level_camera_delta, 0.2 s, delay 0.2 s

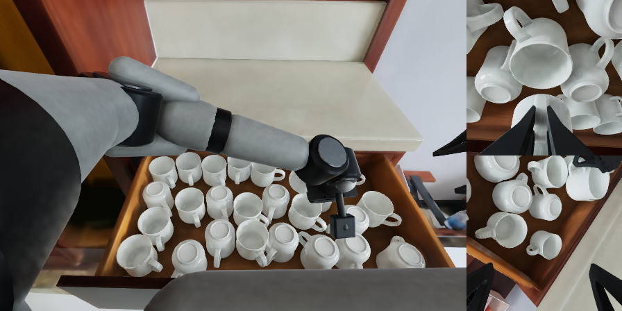R 440 350 298, -59 77 27, -57 -62 54, 88. L 204 467 324, -3 94 34, -100 0 -10, 9. Base. Camera 624, 1 72 70, 100 -1 0

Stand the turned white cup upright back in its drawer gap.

R500500500500500500501 L499499517501499500491 B500500500
